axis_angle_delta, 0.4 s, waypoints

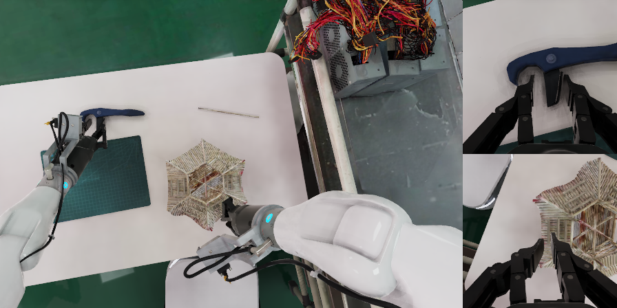R 344 -34 207, -12 25 -96, 84 55 4, 10. L 607 344 23, 66 -1 -75, -9 -99 -6, 34. Camera 452 1 865, 7 -7 -100, -1 -100 7

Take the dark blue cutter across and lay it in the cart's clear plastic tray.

right position: 0.0 0.0 0.0; rotation: 0.07 0.78 -0.62 0.5; gripper: 0.9
left position: 0.2 0.0 -0.6; rotation: -0.84 -0.42 0.34 0.4; gripper: 3.4
